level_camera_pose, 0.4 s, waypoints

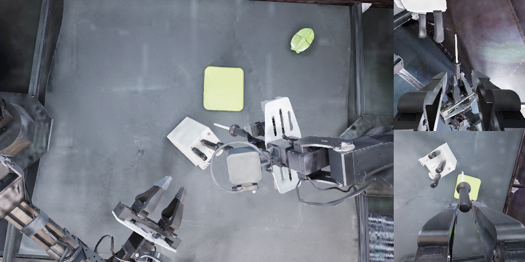R 102 677 134, -44 83 34, -19 -45 87, 14. L -40 761 45, 60 -10 80, -68 -59 44, 34. Camera 973, 1 98 20, 100 -1 0
R525669284456583534481455587014 L490690261560490580432441544034

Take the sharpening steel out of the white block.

R513673278453582532522476594000 L490690261560490580432441544033
